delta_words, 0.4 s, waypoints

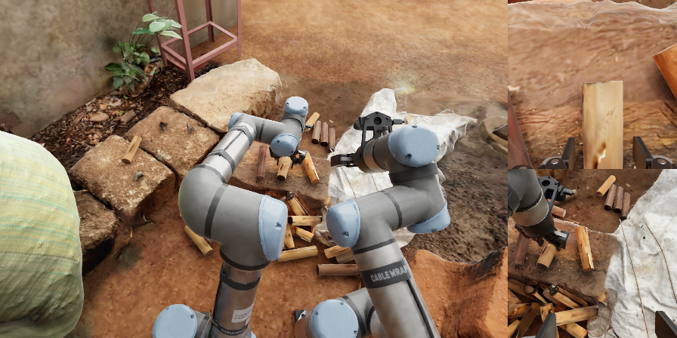R 294 658 484, 0 87 50, 100 -1 2, 88. L 153 952 692, 0 100 -1, 96 0 -29, 56. Camera 1100, 2 82 57, 100 -3 0

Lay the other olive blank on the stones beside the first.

L left 1 down 10 tipaway 0 open 1
